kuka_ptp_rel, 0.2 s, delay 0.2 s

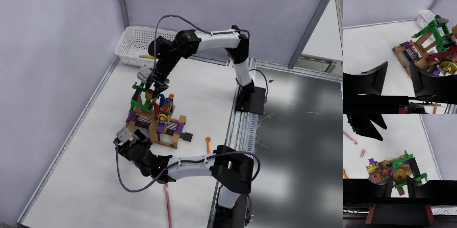R joints 37 114 126 -58 -11 -30, 397 10 276, 44 58 -69, 89 -40 22, 35. L joints 0 90 49 21 41 -8, 420 187 180, 71 -66 -23, -58 -74 34, 60. Camera 126 621 1074, 16 -55 -82, -96 -28 -1

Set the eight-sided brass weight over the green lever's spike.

R: PTP_REL {A1 0.03, A2 -0.17, A3 -0.61, A4 0.51, A5 0.14, A6 0.03}
R: GRIP(0.0)
L: GRIP(59.9)
